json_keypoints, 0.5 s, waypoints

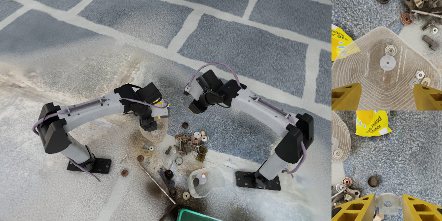R 290 -72 170, 23 39 -89, 86 -50 0, 28. L 200 110 150, 8 -32 -95, -97 -25 0, 57. Camera -135 34 888, 47 3 -88, 9 -100 2
{"right": {"points": [262.7, -119.0, 277.2, 269.2, -59.9, 170.2, 311.0, -84.2, 170.2]}, "left": {"points": [190.8, 147.6, 263.0, 162.9, 99.9, 149.7, 237.7, 119.3, 149.4]}}

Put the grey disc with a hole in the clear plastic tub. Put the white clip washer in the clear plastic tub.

{"right": {"points": [263.5, -119.3, 277.3, 271.5, -61.3, 170.3, 308.9, -83.1, 170.0]}, "left": {"points": [181.2, 156.5, 280.4, 168.9, 98.3, 169.2, 239.0, 130.8, 171.3]}}
